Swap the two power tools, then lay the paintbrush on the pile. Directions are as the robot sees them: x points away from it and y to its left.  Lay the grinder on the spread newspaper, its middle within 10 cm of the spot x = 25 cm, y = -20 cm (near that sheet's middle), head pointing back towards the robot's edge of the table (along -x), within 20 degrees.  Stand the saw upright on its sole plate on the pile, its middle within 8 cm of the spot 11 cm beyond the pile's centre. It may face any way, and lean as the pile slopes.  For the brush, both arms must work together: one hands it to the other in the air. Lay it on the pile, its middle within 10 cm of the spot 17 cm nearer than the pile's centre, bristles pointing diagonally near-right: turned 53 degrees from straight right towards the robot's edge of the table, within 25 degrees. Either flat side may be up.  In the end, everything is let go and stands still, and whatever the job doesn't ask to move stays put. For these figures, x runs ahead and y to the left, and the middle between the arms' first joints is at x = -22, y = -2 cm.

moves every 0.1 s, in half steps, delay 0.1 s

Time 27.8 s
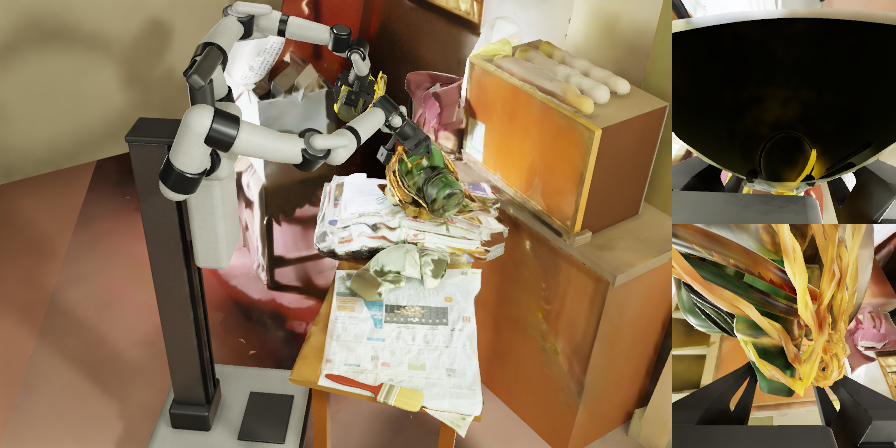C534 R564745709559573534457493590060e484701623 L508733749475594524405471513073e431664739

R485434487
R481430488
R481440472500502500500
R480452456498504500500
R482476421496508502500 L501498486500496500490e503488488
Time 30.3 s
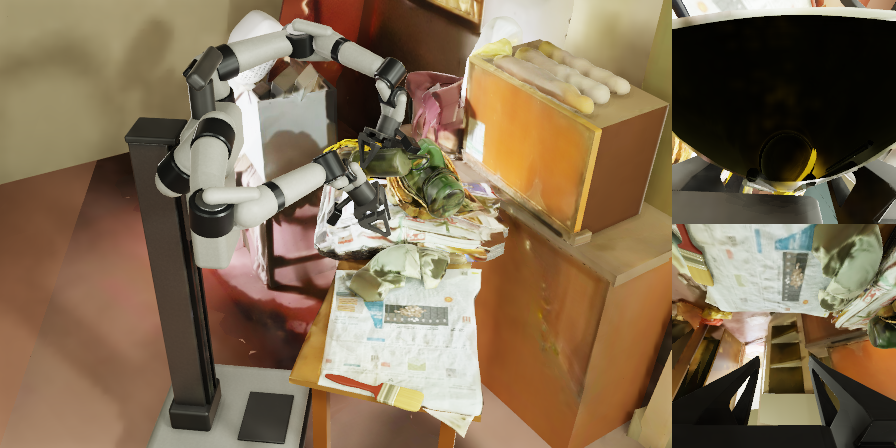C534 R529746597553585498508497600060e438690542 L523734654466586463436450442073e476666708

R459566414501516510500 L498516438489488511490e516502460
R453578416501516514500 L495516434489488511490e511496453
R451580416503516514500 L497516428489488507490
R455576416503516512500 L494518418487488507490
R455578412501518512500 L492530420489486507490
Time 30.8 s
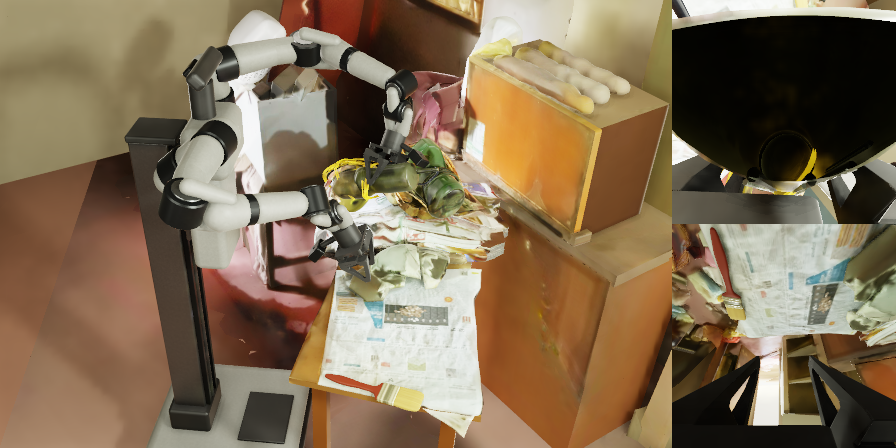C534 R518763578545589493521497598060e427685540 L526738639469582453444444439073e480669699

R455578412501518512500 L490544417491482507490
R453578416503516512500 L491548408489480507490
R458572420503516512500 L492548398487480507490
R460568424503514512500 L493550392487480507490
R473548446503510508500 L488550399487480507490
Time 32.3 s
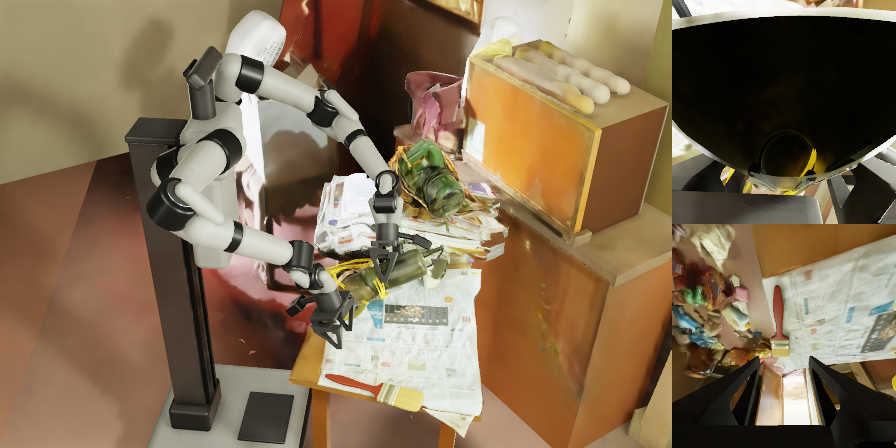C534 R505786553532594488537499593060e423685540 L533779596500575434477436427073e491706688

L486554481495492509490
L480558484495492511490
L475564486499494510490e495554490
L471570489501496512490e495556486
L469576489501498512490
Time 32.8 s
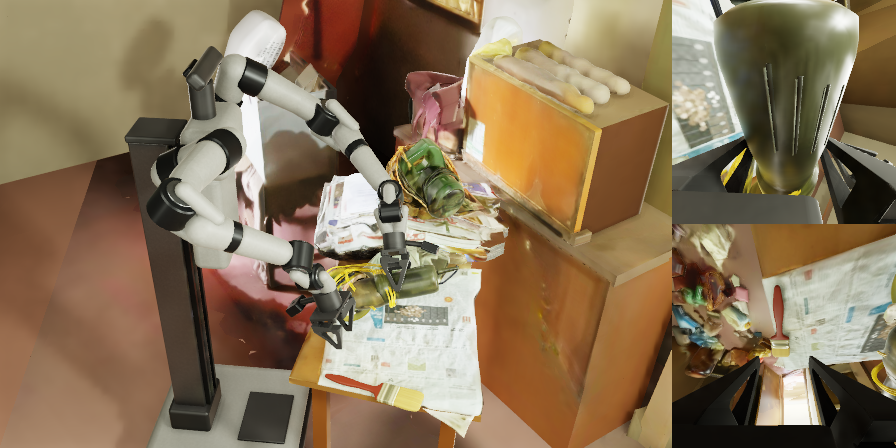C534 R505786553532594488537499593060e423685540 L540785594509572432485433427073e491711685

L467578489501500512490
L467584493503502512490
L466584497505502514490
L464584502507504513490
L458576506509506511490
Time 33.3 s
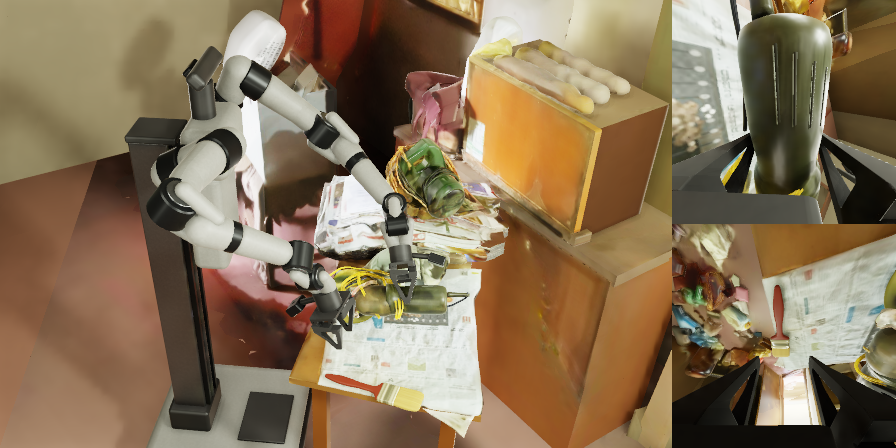C534 R505786553532594488537499593060e423685540 L545792591511570429490430429073e491716678

L457570508509506509490
L453566515509506509490
L453564517509506511490
L452560519511506511490
L452560519511506511490
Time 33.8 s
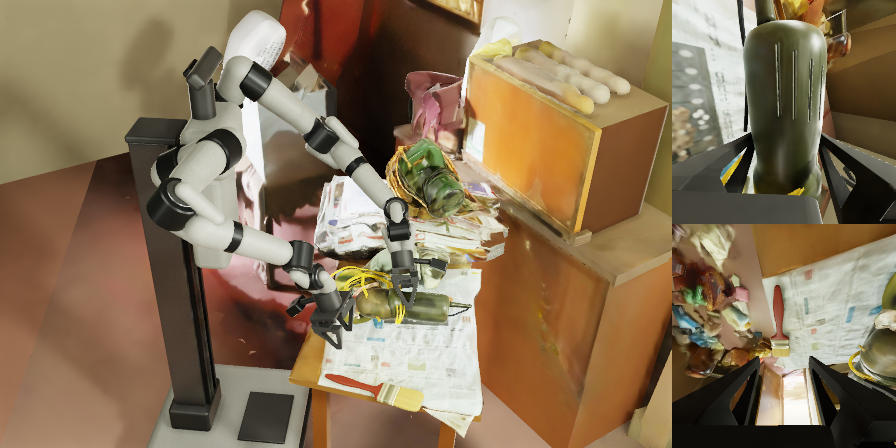C534 R505786553532594488537499593060e423685540 L546794589512569429491429430074e490717674

L452560519511508509490
L452560519511506509490
L450560519511508511490
L452560521511506511490
L450558519511508511490
L450558519511508511490
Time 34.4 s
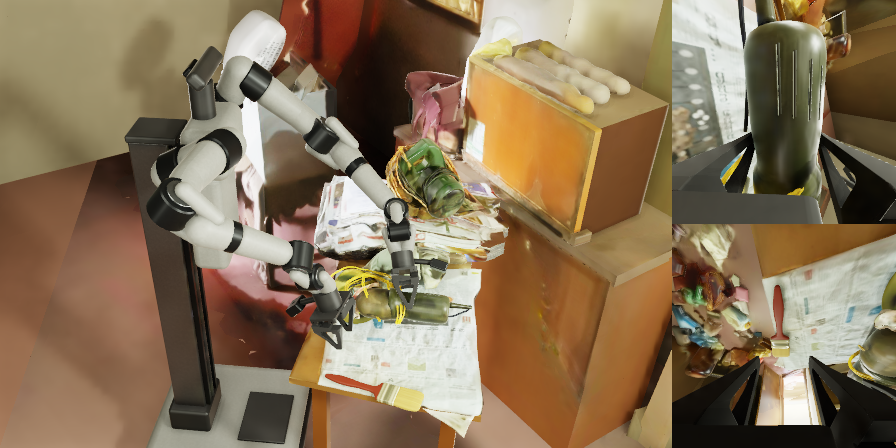C534 R505786553532594488537499593060e423685540 L546794589512569429491429430074e490717674

L450558519511508509490
L450558519511508509490
L452558521511508511490
L500500500500500500490
L500500500
L492510503
L490512503
L490510501
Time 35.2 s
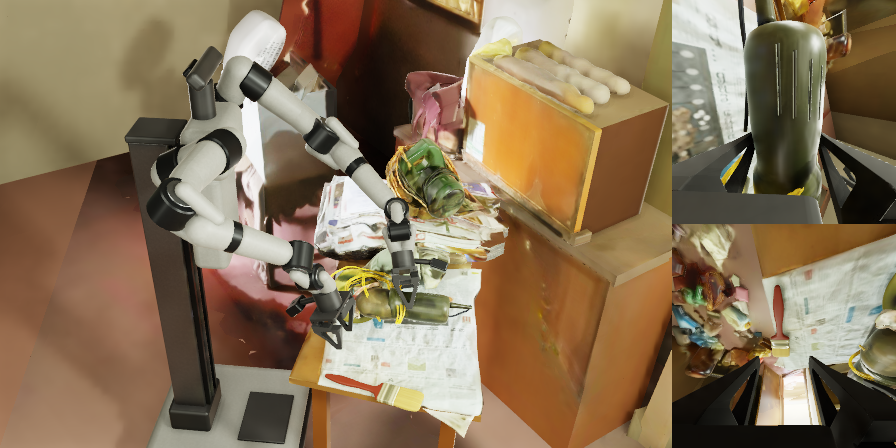C534 R505786553532594488537499593060e423687540 L546794589512569429491430430074e490717674

L490510503
R502512498500500500490 L490512503
R504522496500500500490 L492514501502498502490
R507550493500500500495 L494520501502496502490
R512570497 L498524500502492504490
R512584495 L502530504502488504490
R514588495502498502500 L502534504504488504490
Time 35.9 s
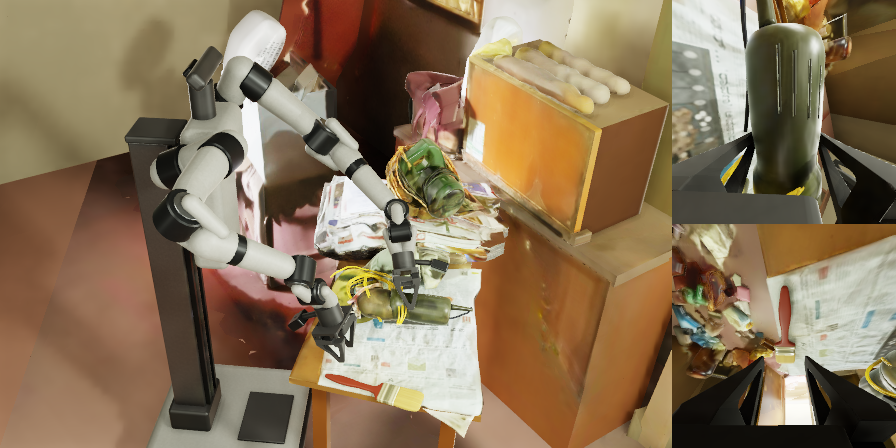C534 R507798549532594487538500593050e426694539 L547796590514570430494430429074e490718673

R514578499 L502536502502486504490
R513568505 L504540502504484504490
R507552509 L500538500502486504490
R507542507 L500538502504488504490
R507532507 L496532498504492504490
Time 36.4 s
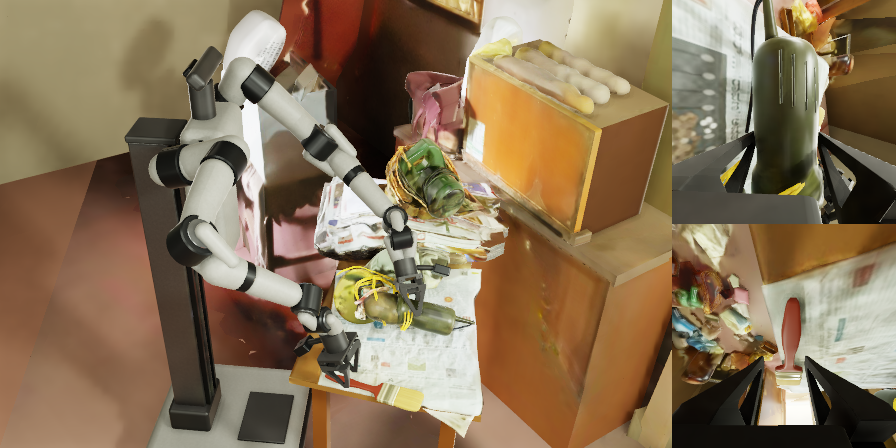C534 R509813547532594487538500593050e430707539 L551801590521570432505430429074e489720669

R507528507 L494530499504494502490
R505522510 L492526499502496502490
R503518508 L492524501
R503508506 L490522503
R501504506 L486516499
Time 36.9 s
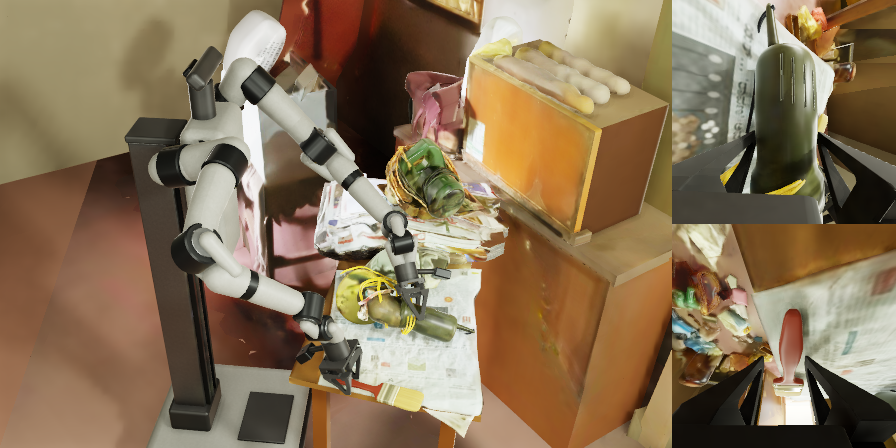C534 R510817546532594487538500593050e431711539 L552803589523571434508431428074e488721665

R501504508 L486516499
R501502508 L488516501
R501504506 L488516501
R501504506 L486516501
R501504508 L486516501
R501502506 L488516501
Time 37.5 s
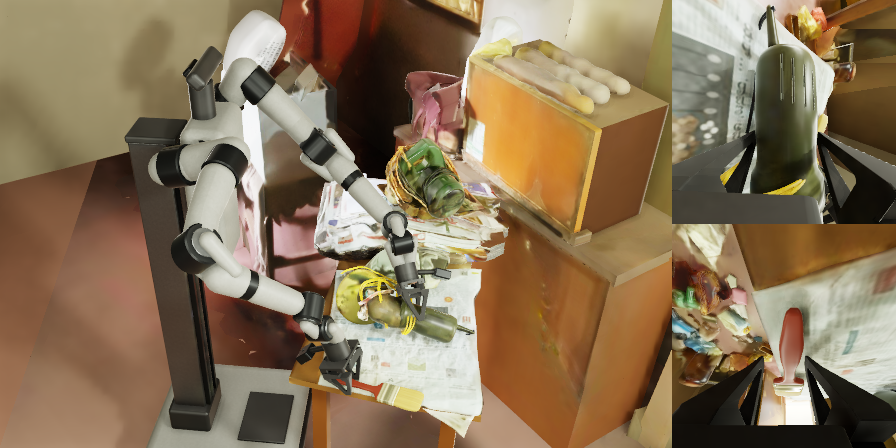C534 R510817546532594487538500593050e431711539 L552803589523571434508431428074e488720665

R501504508 L488514501
R501502508 L486514499
R501502508 L486516501
R501504506 L488514501
R501504506 L488514501
R503502512502498502460 L488514501
R504502518502498502460 L488516501
R501502514500498502464 L486516501
R501502514502498502484 L486514501
R501502512502500500485 L488514501
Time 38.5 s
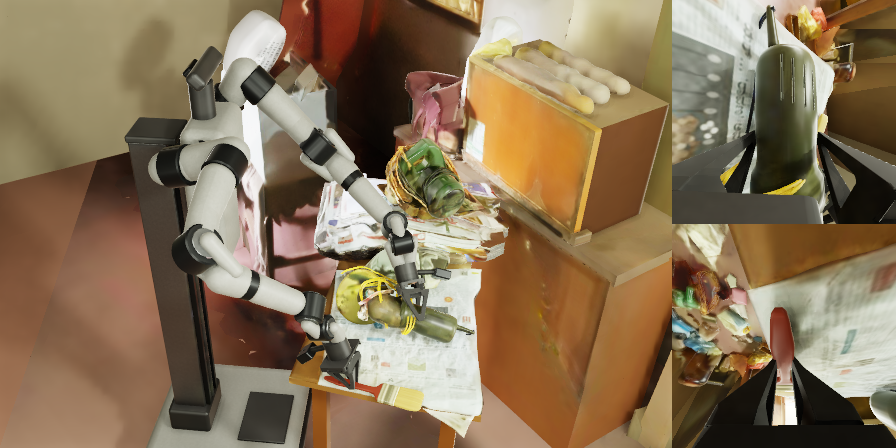C534 R511817547532594487538500593017e432712539 L552803589523571434508431428074e488720665

R499502514502498502485 L488514501
R499502512 L488516501
R501502510 L486514499
R499504512 L486516501
R499504512 L488514501
R499504512 L488514501
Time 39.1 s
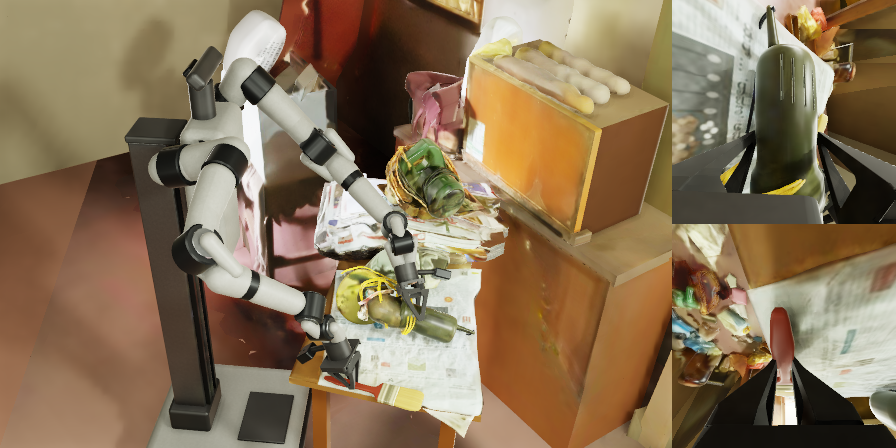C534 R511817547532594487538500593017e432712539 L552803589523571434508431428074e488720665

R499502514 L488516501
R499502514 L488514501
R499502512 L486514501
R499502510 L486514499
R499502512 L488514501
R499504512 L488516501
R499504510 L486514499
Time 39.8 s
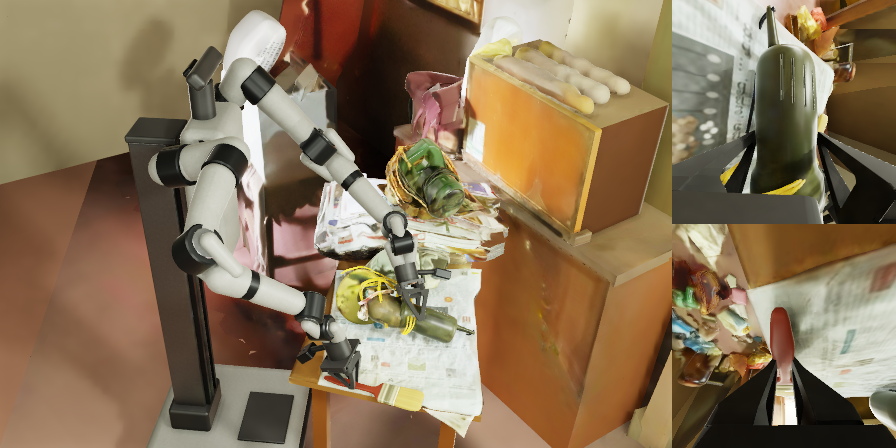C534 R511817547532594487538500593017e432712539 L552803589523571434508431428074e488720665

R499504512 L486516501
R499502514 L486516501
R499492512 L488514501502500502517
R499482512 L488514501502500502517
R499460510 L488514501502500502515
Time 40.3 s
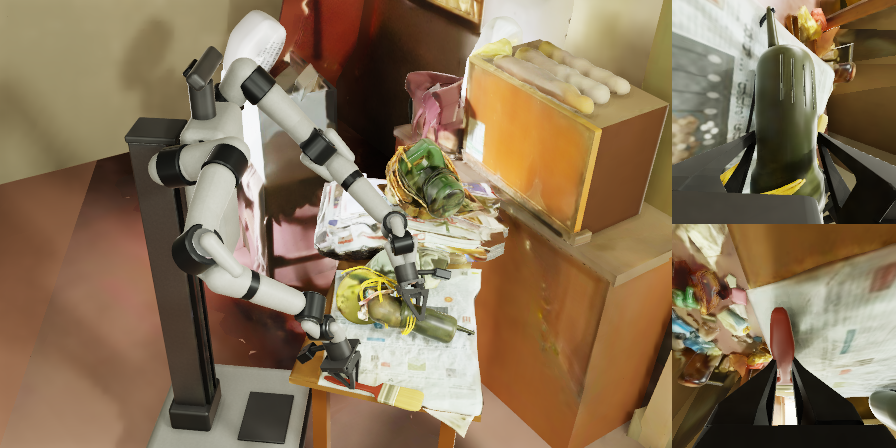C534 R511817548532594488537499593017e431710539 L553802590525571434508431428086e488720665

R500438504 L480518498
R500424498 L478520500
R498418498 L476520502
R497420506502500500490 L475510509
R499424512506498497490 L473502513
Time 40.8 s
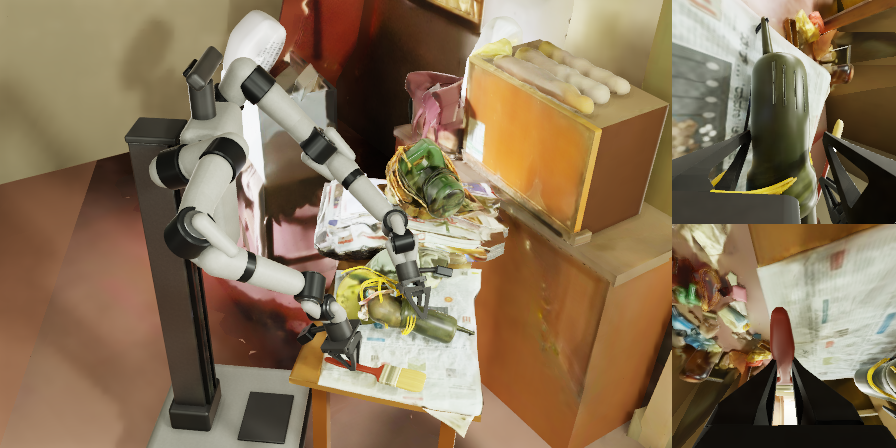C534 R511799548533594489537498593017e429699539 L553801589525571434507431428088e489720669

R503432528516494494490 L472486521
R506438542525490493490 L470472525
R508444556533488491490 L467462527498504504500
R510444561535488486490 L465464536e503488574
R514442563535486486490 L468468545494506505500e498492581
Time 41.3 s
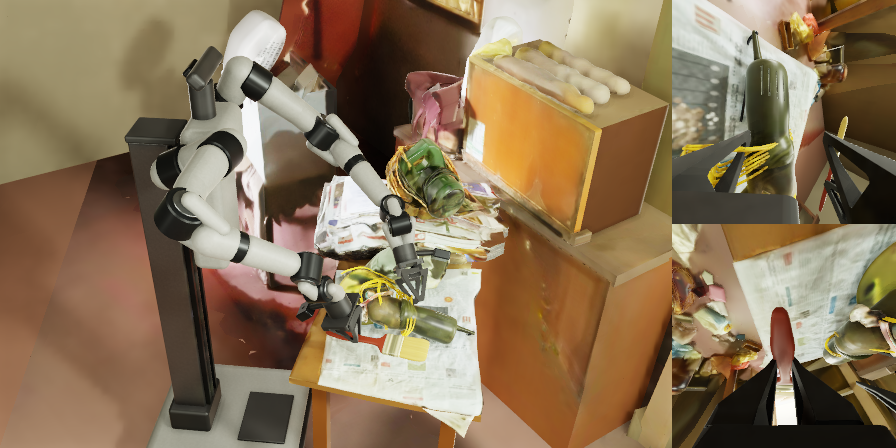C534 R513785558540591511529475592017e426690539 L550786593525569432504429430089e490717684

R514442561535486486490 L473466551486510505500
R514444561537488486490 L481458552476516504500
R512444563537488486490 L485450550470518501500
R513444565537486486490 L487446548466520499500e485508568
R515442565537486486490 L482450546466522501500e484520560
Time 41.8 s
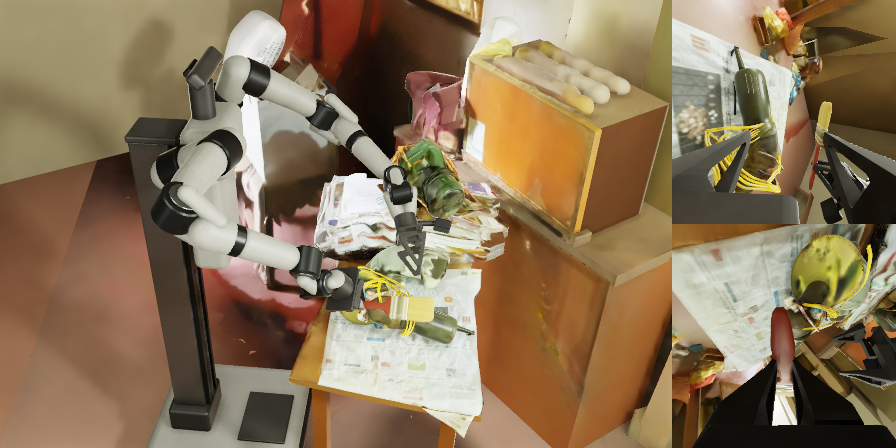C534 R516772573548576543515445582017e425688539 L551767603518550415491415448089e490712700

R515442565537486486490 L480460546466522503500
R515442567537486486490 L474468545468524503500
R513444567537486486490 L480460542468522503500
R513446565537486486490 L488456543468520503500e494520519
R510454557533488489490 L488462539470520503500e497522510
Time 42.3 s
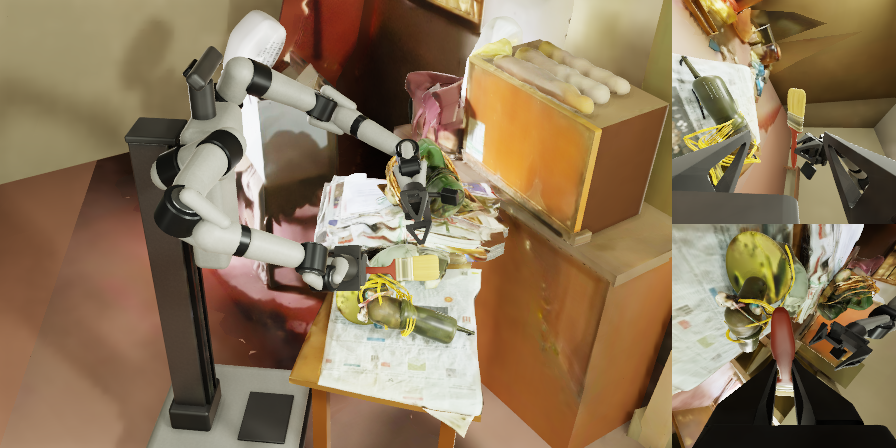C534 R520757587551553568497422562017e426690539 L552746614502521402478405479089e488712708

R509460549529490491490 L485468534468520503500
R506472538521492494490 L481480530472520505500
R499480534518494496490 L484472526472518505500
R489492531518494500490 L481474514476518504500
R491494527518494502490 L483478512478516504500
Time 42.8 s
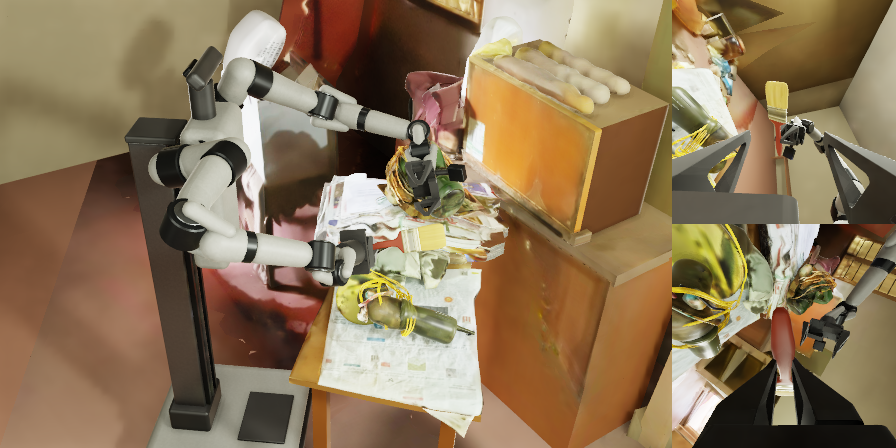C534 R524748595551535579486413547017e427699537 L553732624488497401474404506089e489712708

R492490539522490500490 L484498502482514504500
R495476549528488495490 L483512494486512503500
R504456556533488491490 L478536480493508507500
R502458556533488491490 L477550472497504508500
R504466544525492493490 L478552476499504508500
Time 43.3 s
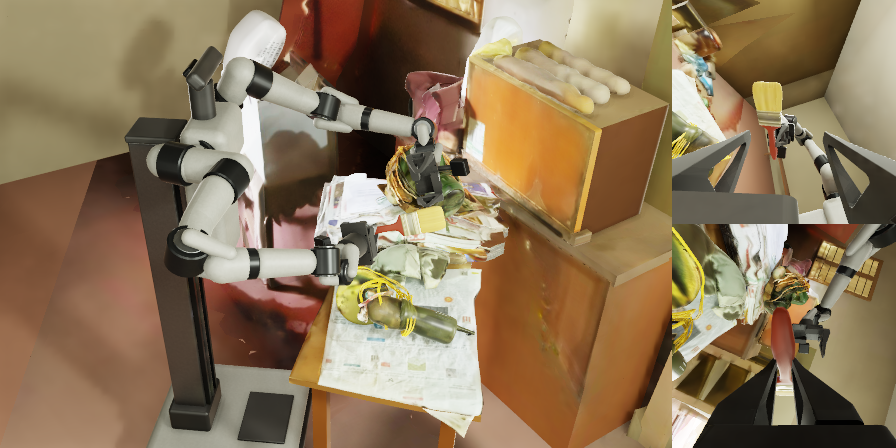C534 R523741605545514588479406526017e427713537 L552729624482487402472406517089e490712705

R505474528518494494490e502576518 L478548480501504508500
R501488514508496497490e499554512 L480538484501504506500
R501494508 L483532488501502506500
R494506505 L483530490501504506500
R496502502 L481530492501504508500
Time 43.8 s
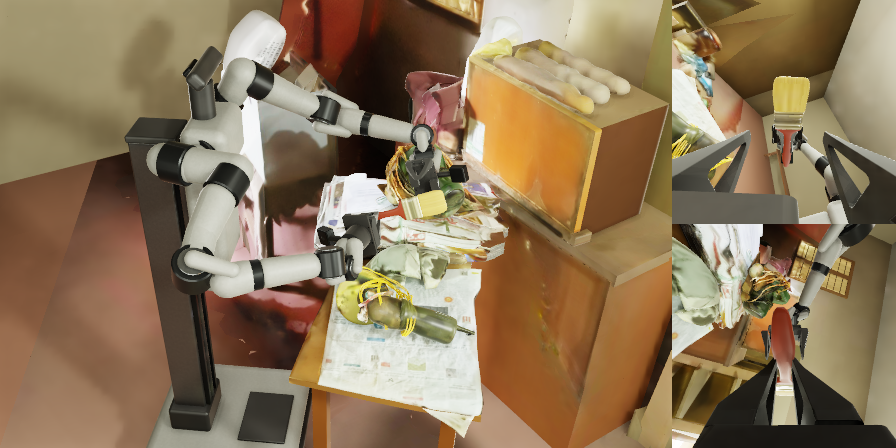C534 R525737608544506590475405518017e428724539 L552732623482487402472406517089e490714704

R496502502 L481528490501504508500
R496502504 L481528490501504506500
R496502504 L481528490501504506500
R496502504 L481528492501504508500
R496502502 L481528492501504508500
R496502502 L481526490501504508500
R496500502 L481528490501502508500
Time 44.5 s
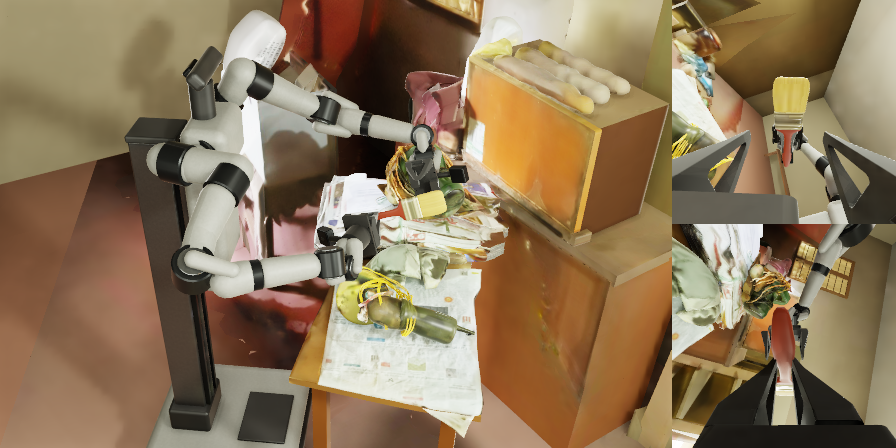C534 R525737608544506590475405519017e428724539 L552732623482487402472406517089e490714704

L481528490501504508500
R498502502 L481528492499504506500
L481528492501504506500
L481528494501504508500
L483528494501504508500
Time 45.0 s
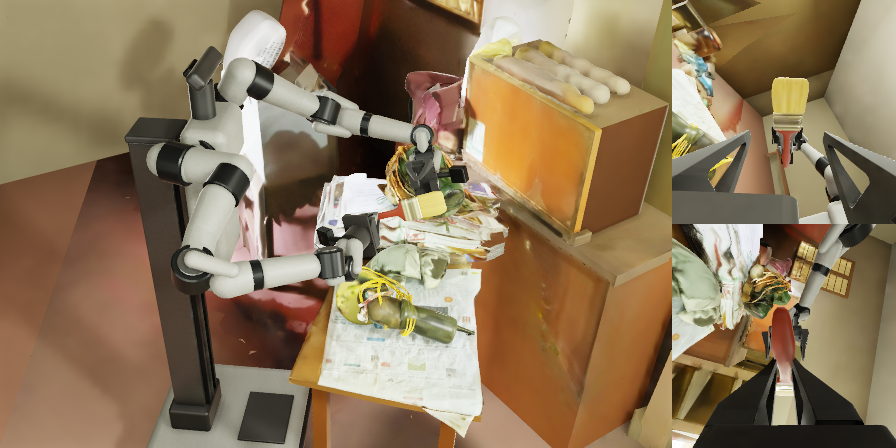C534 R524737608544506590475405518017e428724539 L552732622482487402472406517089e490714704

R496500502 L483528492501504506500
L483530492501502506500
L481526492499502506500
L481526492499504508500
L481530494501504508500
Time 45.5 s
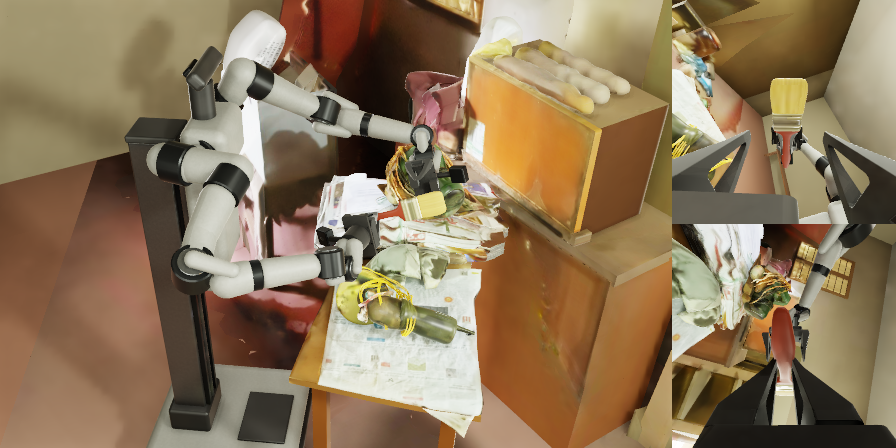C534 R524738608544506590475405519017e428724539 L552731622482487403472406518089e490714704

L483530494501502508500
L483528494501504506500
L481528492501504508500
L476528484501504506500
L472526477501504506500
